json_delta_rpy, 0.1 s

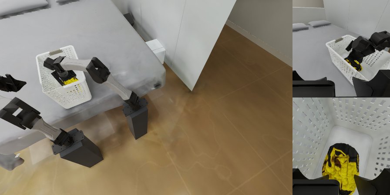R 391 85 97, 49 11 -87, 25 -97 2, 72. L 344 307 292, 65 -67 -35, -71 -70 2, 74. Camera -477 -45 962, 44 -28 -85, -53 -85 1

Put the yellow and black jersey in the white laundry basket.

{"right": {"position": {"x": -2.7, "y": -1.3, "z": 19.3}, "rotation": {"roll": 1.2, "pitch": -1.8, "yaw": 1.9}, "grip": 0.99}}
